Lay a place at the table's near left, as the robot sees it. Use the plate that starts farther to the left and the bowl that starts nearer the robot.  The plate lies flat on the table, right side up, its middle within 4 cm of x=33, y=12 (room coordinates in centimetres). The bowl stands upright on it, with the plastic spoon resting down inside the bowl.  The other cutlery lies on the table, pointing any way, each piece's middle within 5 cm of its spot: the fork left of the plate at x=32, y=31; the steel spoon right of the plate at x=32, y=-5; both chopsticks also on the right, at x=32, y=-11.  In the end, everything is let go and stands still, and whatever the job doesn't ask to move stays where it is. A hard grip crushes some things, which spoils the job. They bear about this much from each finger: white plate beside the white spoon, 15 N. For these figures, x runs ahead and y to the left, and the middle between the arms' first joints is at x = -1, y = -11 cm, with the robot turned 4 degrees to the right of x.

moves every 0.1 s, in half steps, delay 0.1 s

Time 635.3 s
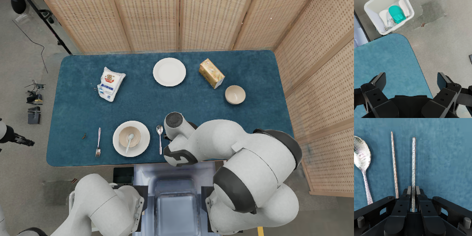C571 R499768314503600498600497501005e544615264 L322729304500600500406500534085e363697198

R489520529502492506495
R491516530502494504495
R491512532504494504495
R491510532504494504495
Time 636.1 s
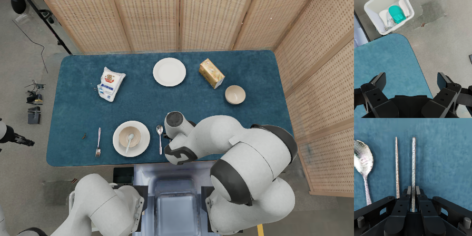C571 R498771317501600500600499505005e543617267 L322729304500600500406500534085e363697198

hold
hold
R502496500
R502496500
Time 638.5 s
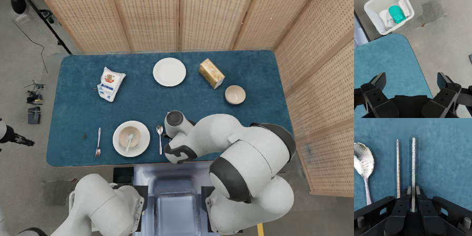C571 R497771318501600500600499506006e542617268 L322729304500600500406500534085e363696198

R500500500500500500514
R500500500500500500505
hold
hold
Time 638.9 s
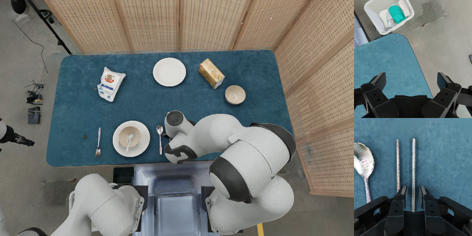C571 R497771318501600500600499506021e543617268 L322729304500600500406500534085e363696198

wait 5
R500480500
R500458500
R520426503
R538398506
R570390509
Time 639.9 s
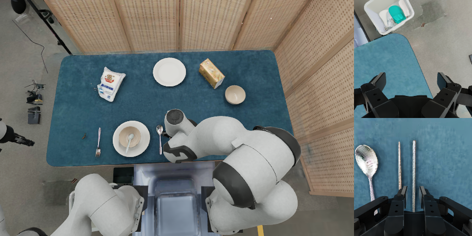C571 R498766318500600499600500505021e545615263 L322729304500600500406500534085e363696198

R594388510
R610398509
R618406508
R620412510
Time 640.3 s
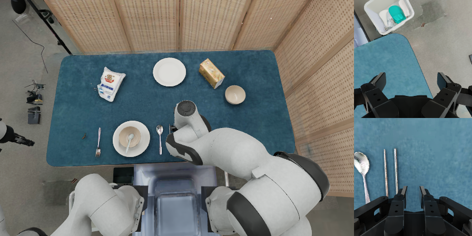C571 R510751321501600500600499505021e550610247 L322729304500600500406500534085e363696198

R618416510
R614418511
R610420511
R592430508
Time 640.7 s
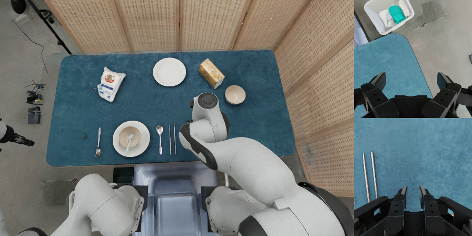C571 R529739324502600500600498505021e556609232 L322729304500600500406500534085e363696198

R576442508
R544462502
R520480499
R506492498
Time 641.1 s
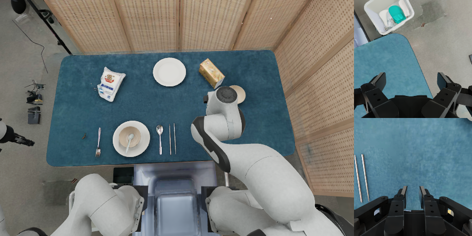C571 R540731325501600500600499504021e558609224 L322729304500600500406500534085e363696198

hold
hold
hold
hold
hold
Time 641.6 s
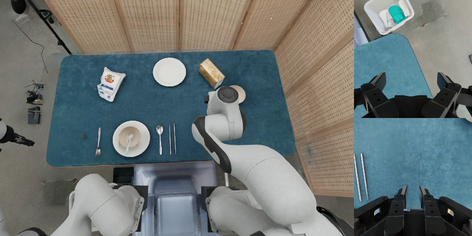C571 R541730325501600500600499505021e558609223 L322729304500600500406500534085e363696198

R496498502
R494498502
R496498502
R498498502
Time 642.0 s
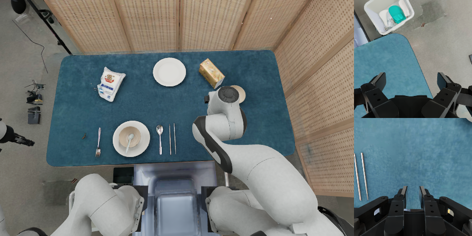C571 R541730325501600500600499506021e559609223 L322729304500600500406500534085e363696198

hold
hold
hold
hold
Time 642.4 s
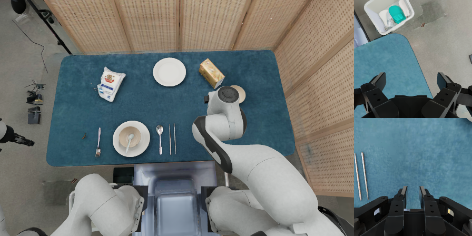C571 R541730325501600500600499506021e559609223 L322729304500600500406500534085e363696198

hold
hold
hold
hold
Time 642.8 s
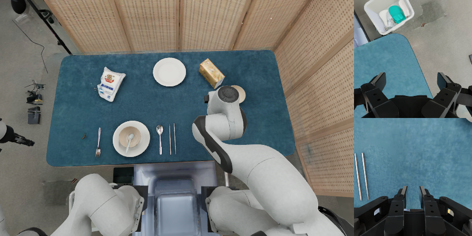C571 R541730325501600500600499506021e559609223 L322729304500600500406500534085e363696198

hold
hold
hold
hold
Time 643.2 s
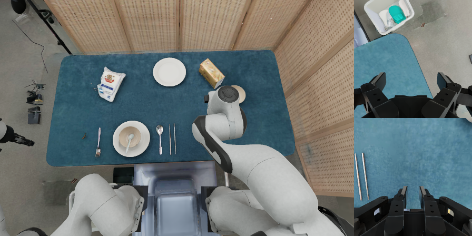C571 R541730325501600500600499506021e559609223 L322729304500600500406500534085e363696198

done
